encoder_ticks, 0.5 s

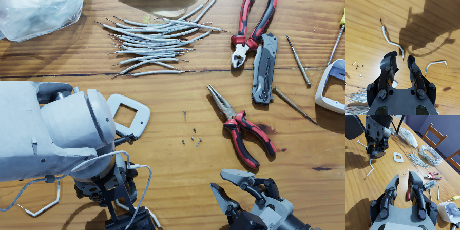R joints -43 -23 -23 -125 -71 42 -8, 258 -76 113, 69 68 -25, 72 -59 38, 24. L joints -12 -69 44 -101 84 -44 11, 251 97 40, -32 -11 -94, -32 95 0, 25. Camera 216 2 902, 19 -1 -98, -7 -100 0
1555,1787,1790,621,1242,2521,1954,24,1916,1266,2552,904,3008,1548,2172,25

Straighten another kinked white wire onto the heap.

1555,1787,1791,621,1242,2521,1954,25,1917,1218,2603,932,2995,1601,2174,15
